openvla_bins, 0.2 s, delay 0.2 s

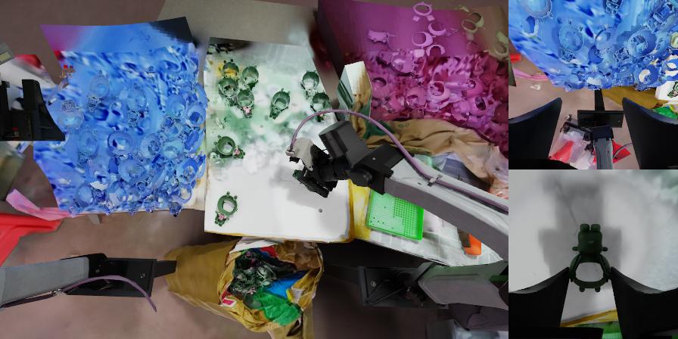R 173 30 662, -41 11 90, 43 -85 30, 58. L -430 -70 445, 1 -11 99, 100 1 -1, 87. Camera 705, 0 -34 -94

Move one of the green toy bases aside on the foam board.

130 129 131 128 128 128 122 128 128 128 128 128 128 255
